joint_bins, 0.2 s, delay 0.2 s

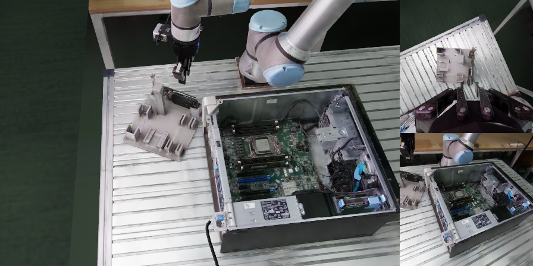R joints 6 -117 133 -109 -91 -149, 160 -286 190, -2 -6 -100, -91 42 0, 32. Camera 943 -330 1055, -55 6 -83, 11 99 0

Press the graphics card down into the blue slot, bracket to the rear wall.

128 127 128 128 128 128 98
